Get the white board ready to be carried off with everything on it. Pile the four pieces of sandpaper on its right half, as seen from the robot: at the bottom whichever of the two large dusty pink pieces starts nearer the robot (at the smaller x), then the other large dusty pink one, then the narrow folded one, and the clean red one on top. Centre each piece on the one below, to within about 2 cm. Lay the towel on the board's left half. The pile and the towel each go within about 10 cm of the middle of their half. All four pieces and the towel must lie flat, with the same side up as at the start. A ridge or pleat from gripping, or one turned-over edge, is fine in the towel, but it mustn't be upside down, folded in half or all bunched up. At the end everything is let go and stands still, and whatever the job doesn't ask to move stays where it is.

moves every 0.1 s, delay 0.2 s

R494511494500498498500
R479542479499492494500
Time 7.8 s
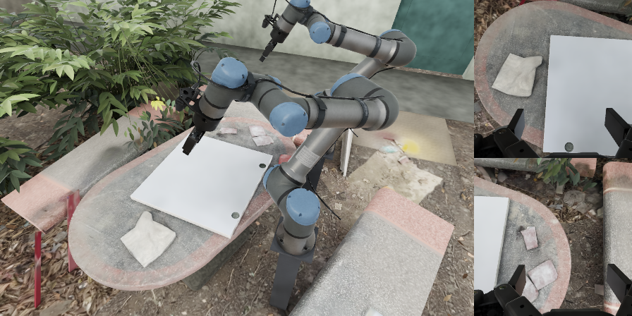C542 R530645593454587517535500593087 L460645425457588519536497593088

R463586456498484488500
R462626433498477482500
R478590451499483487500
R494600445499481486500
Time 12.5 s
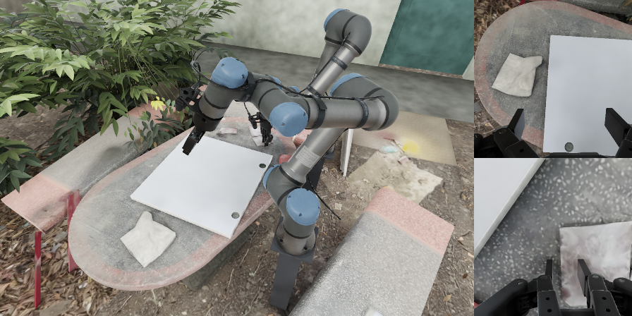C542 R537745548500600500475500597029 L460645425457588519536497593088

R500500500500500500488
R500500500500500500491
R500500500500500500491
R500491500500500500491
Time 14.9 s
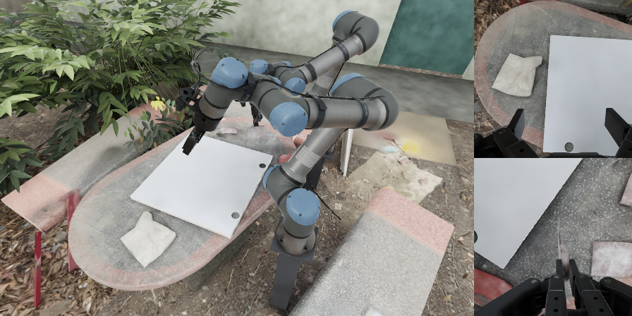C542 R519712545500600500480500598009 L460645425457588519536497593088

R414510465500513500491
R422516468500512500491
R437518474500509500491
R461514483500506500491
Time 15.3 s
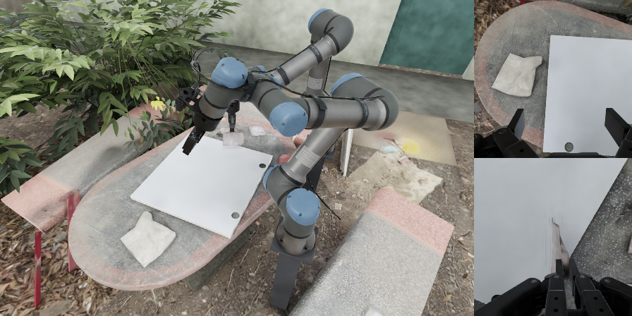C542 R488713533500600500496500600009 L460645425457588519536497593088

R483507492
R496501498
hold
hold
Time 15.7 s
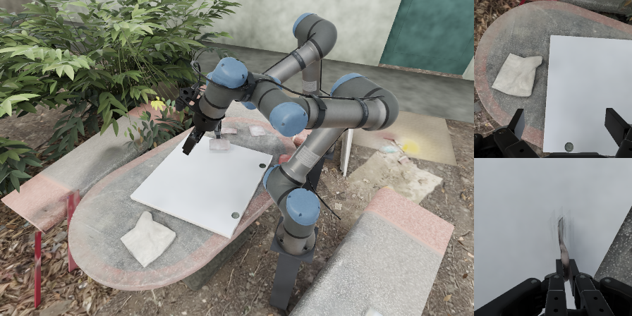C542 R475717528500600500503500600009 L460645425457588519536497593088

hold
hold
R499502494
R499504488
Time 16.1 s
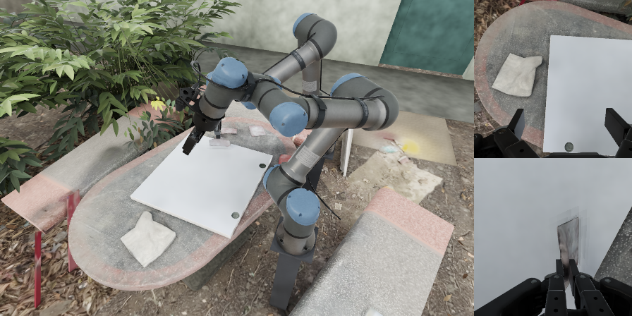C542 R475717527500600500503500600009 L460645425457588519536497593088

R499505484
R499505484
R499505485
R499505487
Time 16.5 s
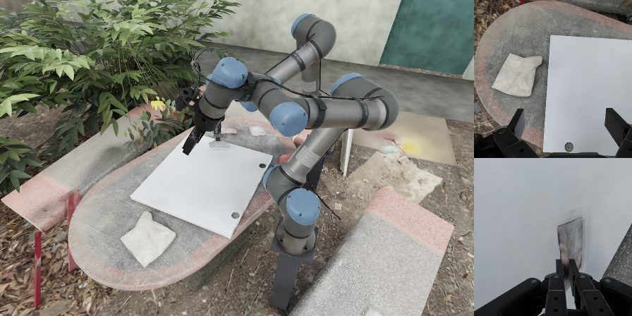C542 R474718523500600500503500600009 L460645425457588519536497593088

R499506488
R499507487
R500508485
R500508485
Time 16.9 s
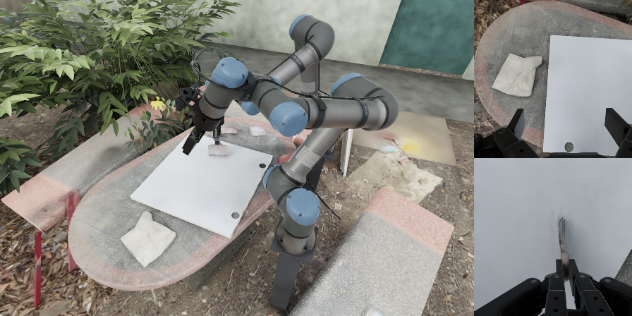C542 R474720519500600500503500600009 L460645425457588519536497593088

R500508486
R500511488
R500512490
R501513491
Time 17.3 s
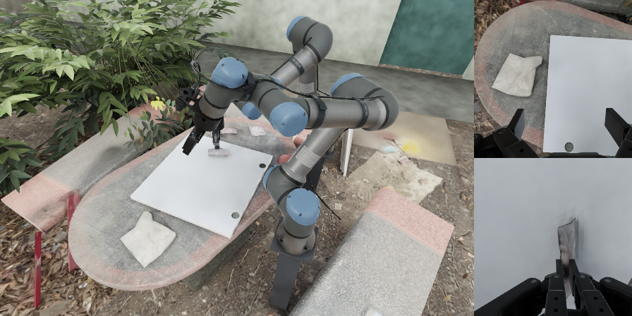C542 R474723513500600499503501600009 L460645425457588519536497593088

R501513492
R501512493
R501511494
R501506496
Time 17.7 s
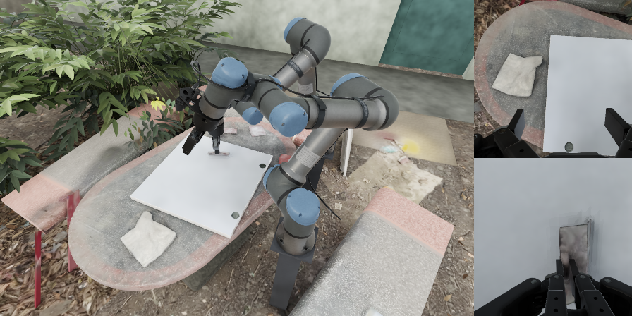C542 R474727510500600499503501600009 L460645425457588519536497593088

R501507498
R501507500
R501509499
R501508499
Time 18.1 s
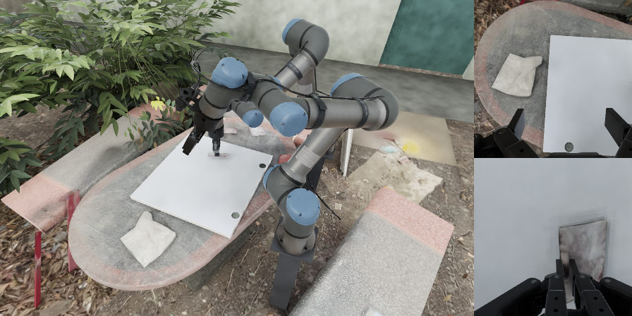C542 R474730508500600499503501600009 L460645425457588519536497593088

R501508499
R501507500
R501507500
R500506500
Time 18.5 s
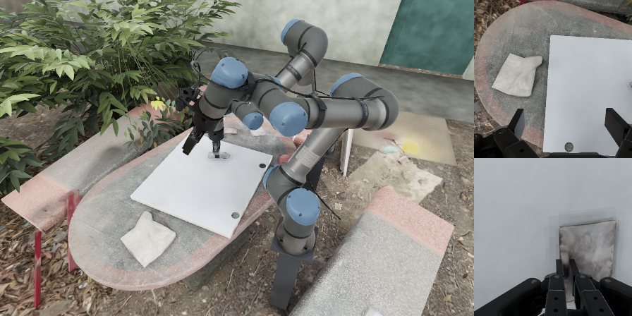C542 R474732508500600499503501600009 L460645425457588519536497593088

R501506500
R501505500
R501504500
R501504500
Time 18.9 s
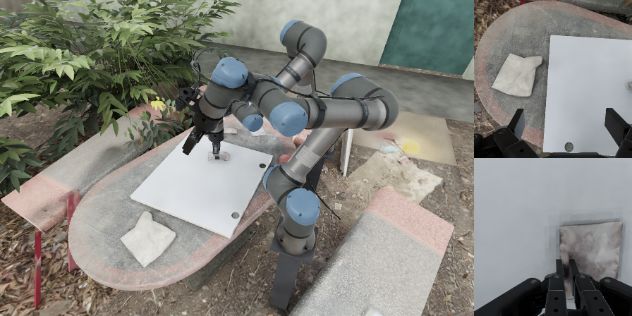C542 R474734508500600499503501600009 L460645425457588519536497593088

R501504500
R501504500
R501504500
R501504500
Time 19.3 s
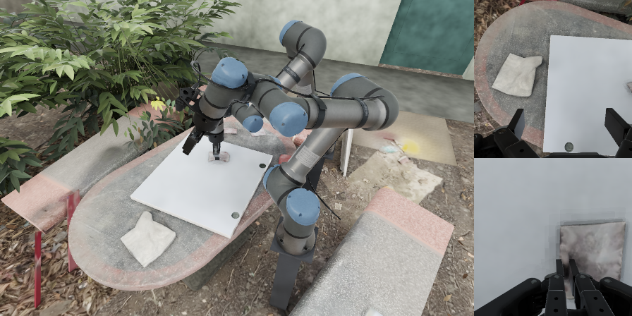C542 R474735508500600499503501600009 L460645425457588519536497593088

R501504500
R501503500
R501503500
R501504500
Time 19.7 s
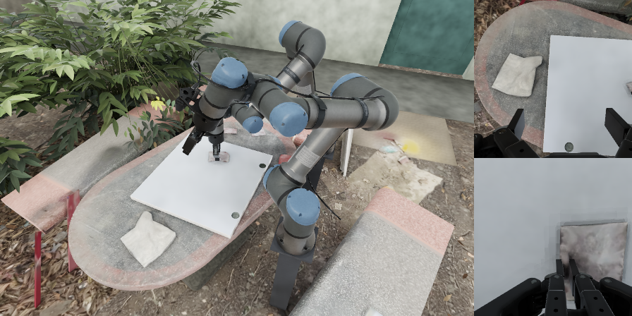C542 R474736508500600499503501600009 L460645425457588519536497593088

R501504500
R501504500
R501502500
hold
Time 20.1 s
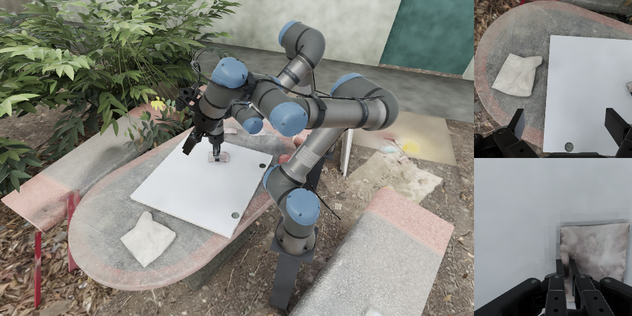C542 R474737508500600499503501600009 L460645425457588519536497593088

hold
hold
R500498500501500500540
R500495500501500500540
R504482504500500500540
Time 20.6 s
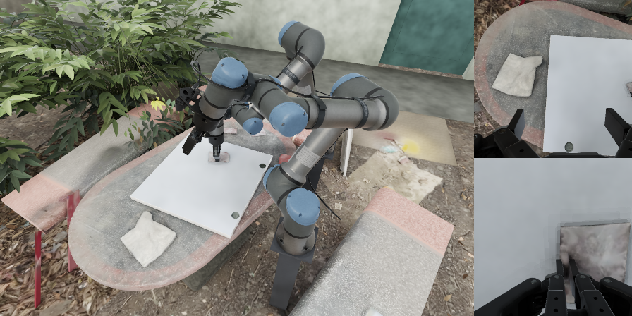C542 R474738508500600500503500600009 L460645425457588519536497593088

R508469509500500500540
R507475508500500500527
R503489505500500500514
hold
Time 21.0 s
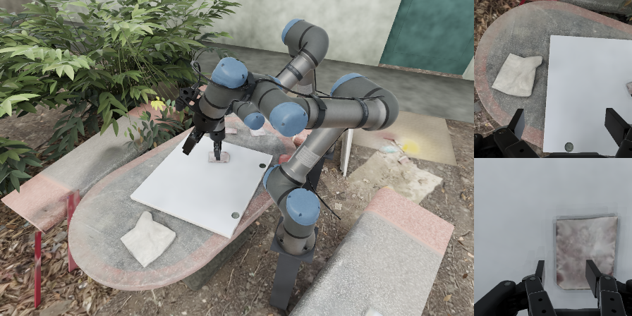C542 R476731509500600500503500600054 L460645425457588519536497593088

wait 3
R501500507500503500500
R508501525500510500500
R519503550500521500500
R531505573500531501500
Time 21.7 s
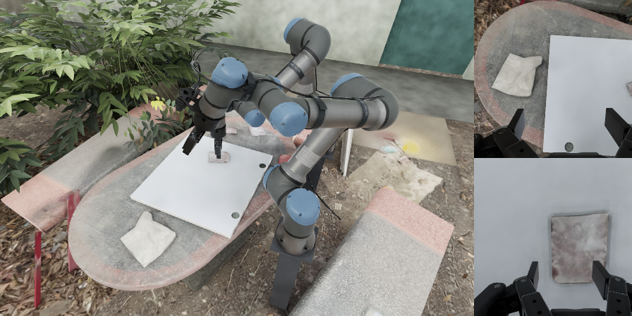C542 R476730512500600500505500600061 L460645425457588519536497593088

R544508587500539501500
R557511594500545500500
R569513594500549500500
R577516588500550500500
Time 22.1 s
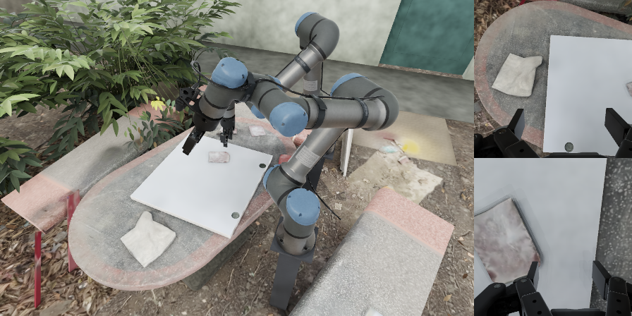C542 R489733538500600500544500590061 L460645425457588519536497593088

R580517577500548501500
R578518563500543500500
R570516548500537500500
R556514533500529500500
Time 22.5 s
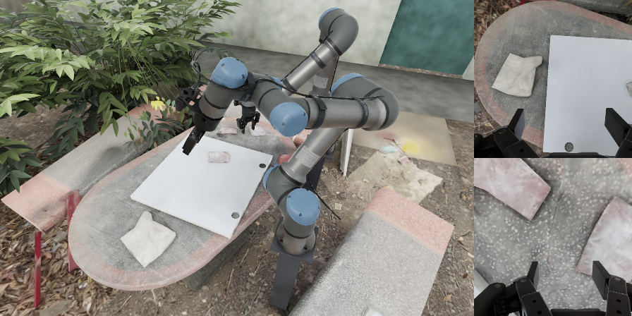C542 R518738569500600500588500547061 L460645425457588519536497593088

R536509519500519500500
R516504508500508500500
R503501502
hold
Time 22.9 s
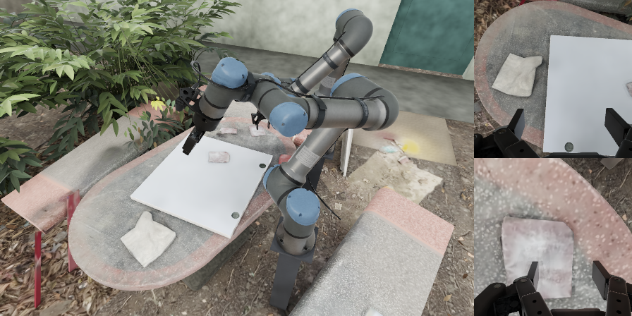C542 R536743580500600500599500515061 L460645425457588519536497593088

hold
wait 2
R500502501500498500460
R501505503500496500460
R501505503500496500460
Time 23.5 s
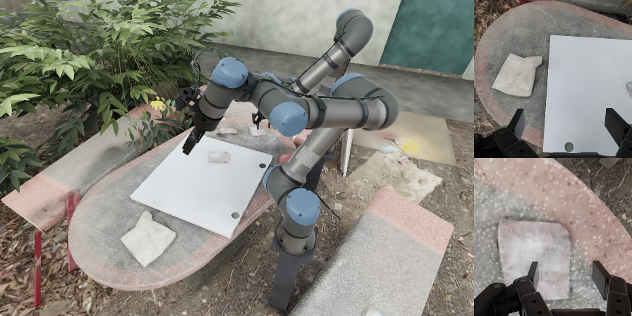C542 R537743580500600500599500515061 L460645425457588519536497593088

R501503501500498500460
R500501500500500500473
R500501500500500500480
R500500500500500500491
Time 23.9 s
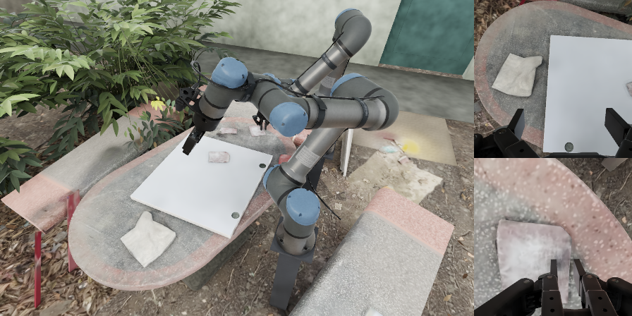C542 R537744581500600500598500519020 L460645425457588519536497593088

R500500500500500500491
R500491500500500500491
R500482500
R496464499
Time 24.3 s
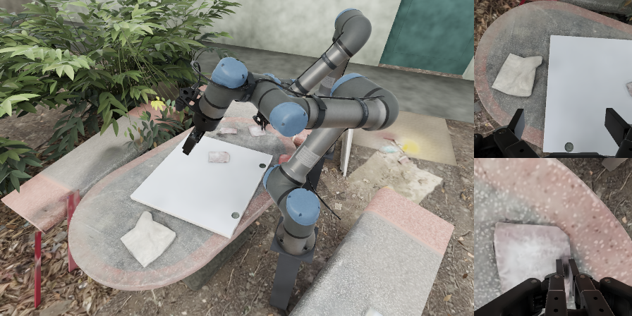C542 R537744581500600500598500519009 L460645425457588519536497593088

R494454499
R489446496
R487445494
R482448486
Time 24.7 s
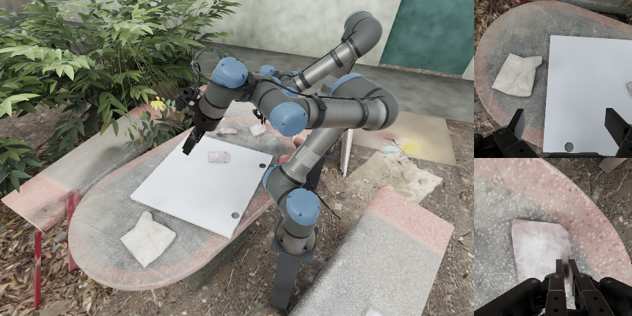C542 R536731581500600500598500519009 L460645425457588519536497593088

R479451480
R485471484
R493487493
hold
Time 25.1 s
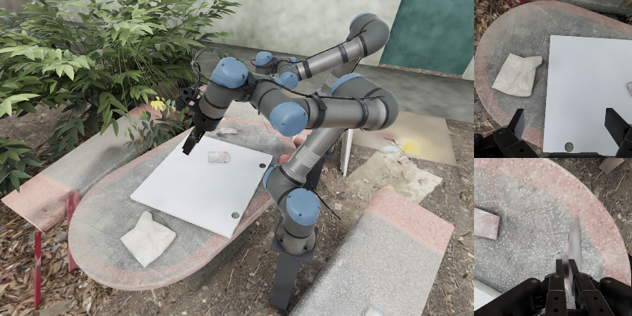C542 R529713576500600500598500519009 L460645425457588519536497593088

hold
hold
hold
hold
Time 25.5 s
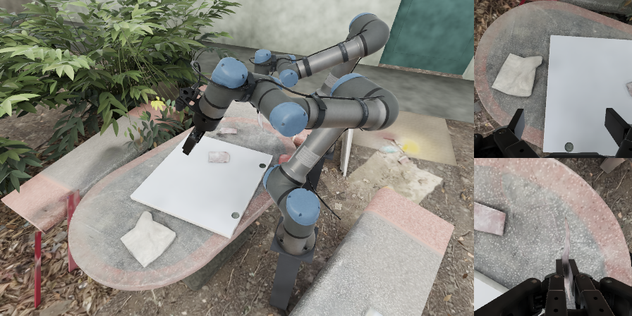C542 R529712575500600500598500519009 L460645425457588519536497593088

R495499497500497500491
R483496489500490500491
R464493476500479500491
R447492461500469500491
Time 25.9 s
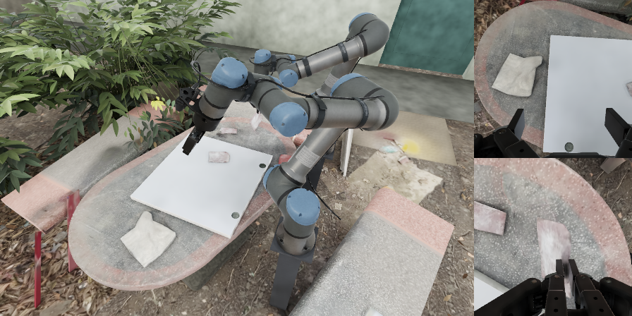C542 R528712574500600500598500521009 L460645425457588519536497593088

R435494446500461500491
R430496432500456500491
R429500420500453500491
R432504412500452500491
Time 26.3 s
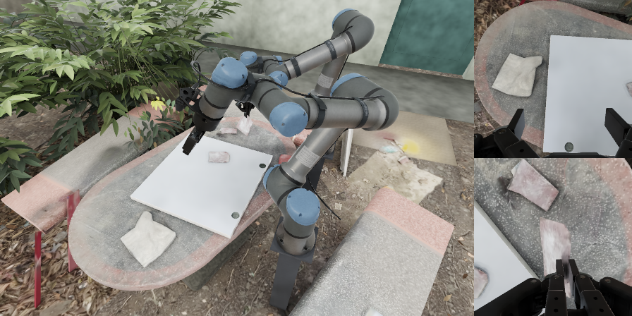C542 R511709563500600500586500551008 L460645425457588519536497593088

R440509408500453500491
R450513410500457500491
R462514419500463500491
R473513435500471500491
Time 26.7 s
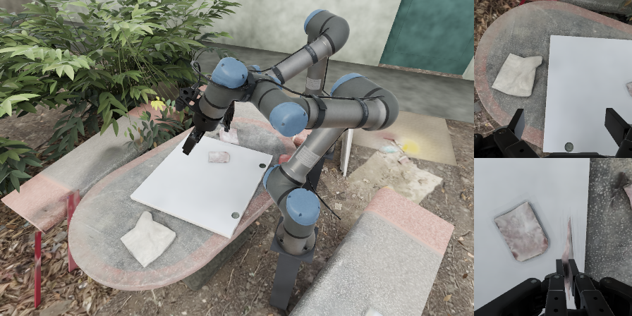C542 R484711528500600500535500594008 L460645425457588519536497593088

R485508458500482500491
R494504481500492500491
R499501496
hold
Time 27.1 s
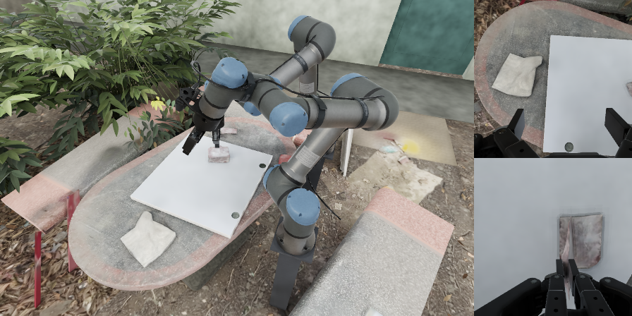C542 R474715506500600500503500600008 L460645425457588519536497593088

hold
hold
hold
hold
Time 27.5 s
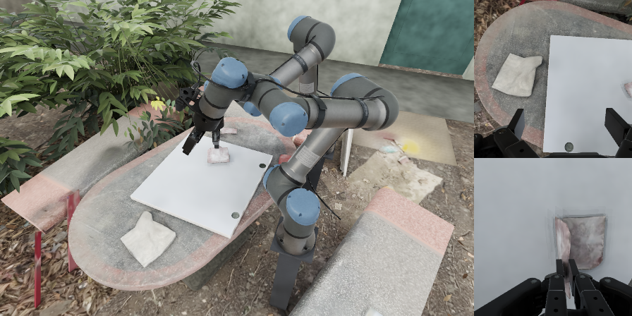C542 R474715506500600500502500600008 L460645425457588519536497593088

hold
hold
R500502505
R500504511
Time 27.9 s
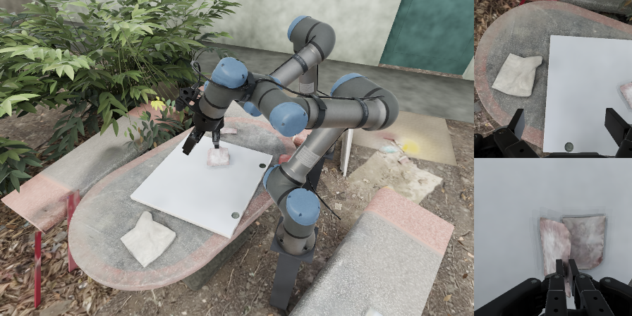C542 R474715506500600500502500600008 L460645425457588519536497593088

R500506516
R500505516
R500505515
R500504514
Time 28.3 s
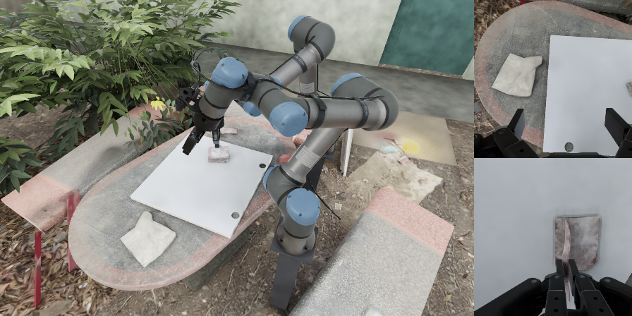C542 R474716510500600500502500600008 L460645425457588519536497593088

R500505513
R500506514
R500507514
R500507515
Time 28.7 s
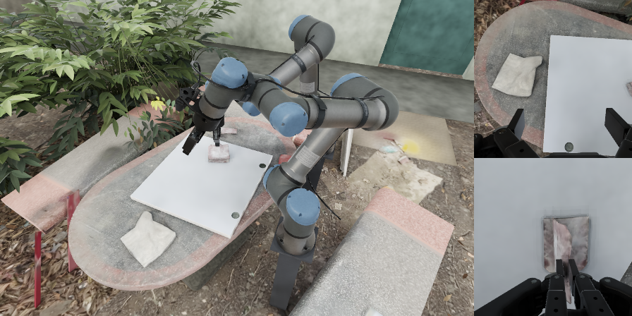C542 R474719515500600500502500600008 L460645425457588519536497593088

R500508514
R500506510
R500508508
R500510508
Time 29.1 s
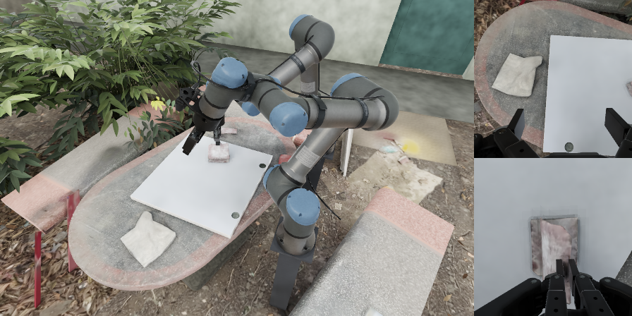C542 R474721520500600500502500600008 L460645425457588519536497593088

R500513510
R500512509
R500511508
R500510508
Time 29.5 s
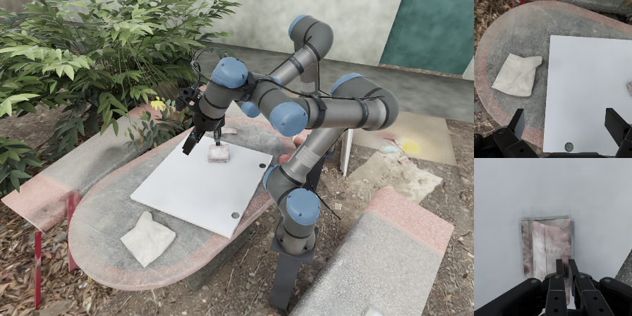C542 R474725523500600500502500600008 L460645425457588519536497593088

R500506505
R500506503
R500507501
R500509501
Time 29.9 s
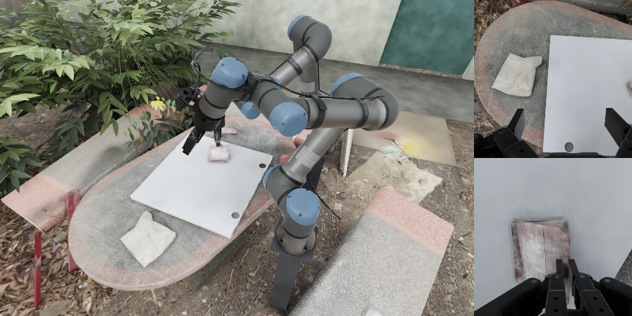C542 R474728525500600500502500600008 L460645425457588519536497593088

R500508501
R500508502
R500507502
R500506501
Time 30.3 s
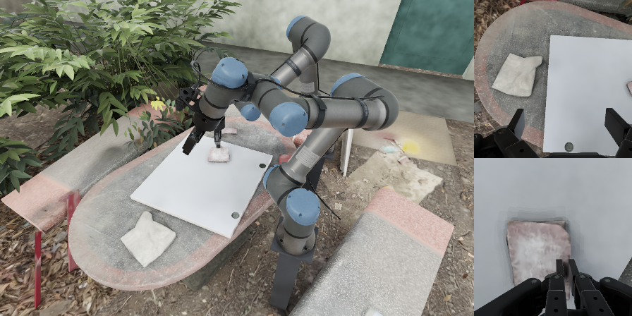C542 R474730525500600500502500600008 L460645425457588519536497593088

R500505501
R500505501
R500505501
R500504501
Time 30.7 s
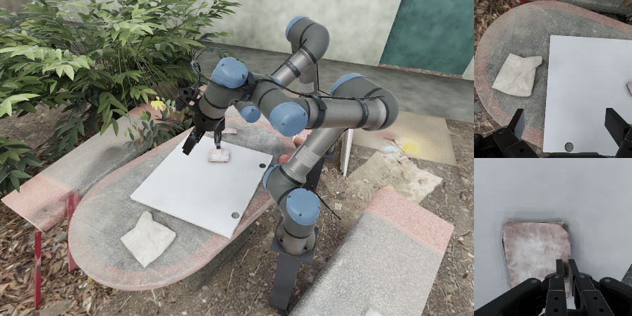C542 R474733526500600500502500600008 L460645425457588519536497593088

R500504501
R500503501
R500503501
R500503501
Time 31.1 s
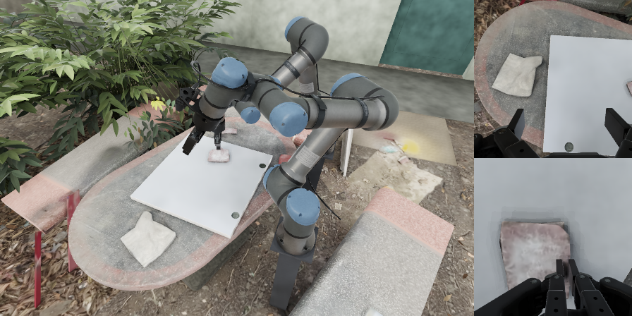C542 R474734526500600500502500600008 L460645425457588519536497593088

R500503501
R500503500
R500503501
R500504501
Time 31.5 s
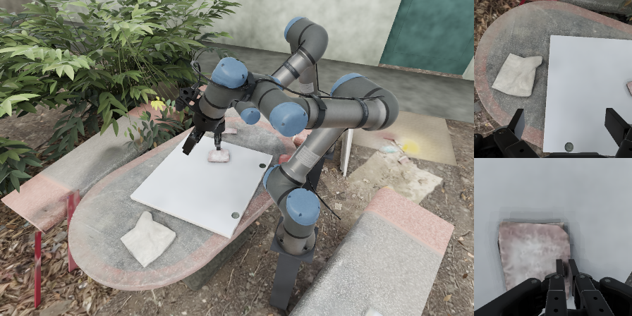C542 R474735526500600500502500600008 L460645425457588519536497593088

R500503501
R500503500
R500503501
R500503501
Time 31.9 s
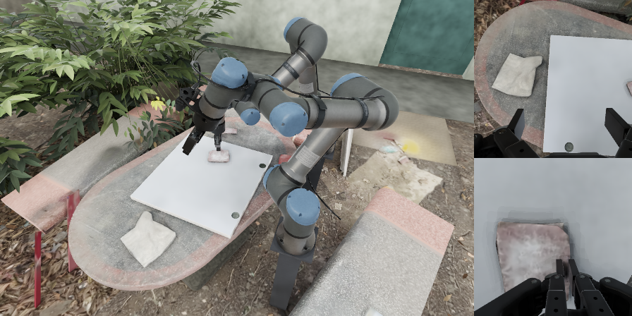C542 R474736526500600500502500600008 L460645425457588519536497593088

R500501501
hold
hold
hold
